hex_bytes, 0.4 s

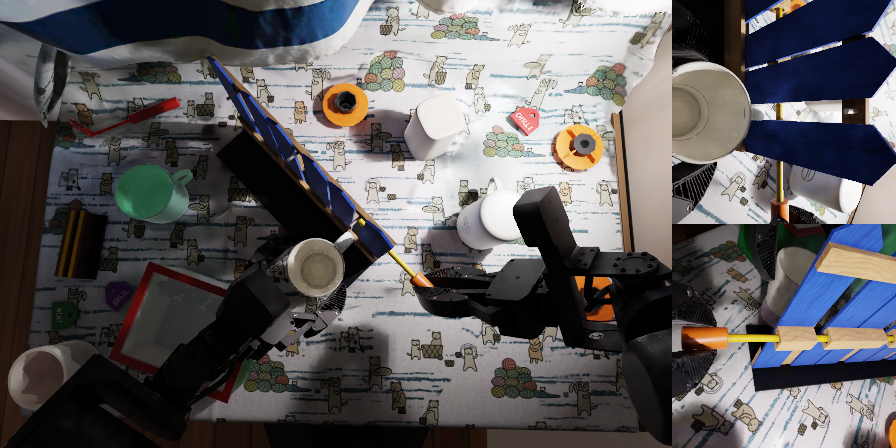R 122 577 -4, -66 75 6, 63 51 59, 20. L -32 582 28, 54 67 51, 68 0 -73, 80. Camera 691, -1 99 15, 100 1 0

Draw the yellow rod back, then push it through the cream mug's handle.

6577FA71D6438106F7FFF8008008008008008009F9
